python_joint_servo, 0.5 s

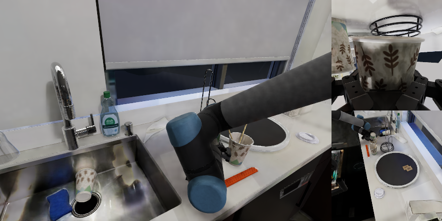R joints -148 -59 97 -6 157 37, 522 215 118, 77 -60 -21, 63 77 11, 69. Camera 129 555 457, 84 -35 -41, -37 -93 3
arm.servo_j([-2.586, -1.028, 1.701, -0.113, 2.733, 0.641])
arm.gripper.move(0.069)

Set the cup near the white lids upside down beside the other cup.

arm.servo_j([-2.553, -0.962, 1.692, -0.140, 2.801, 0.562])
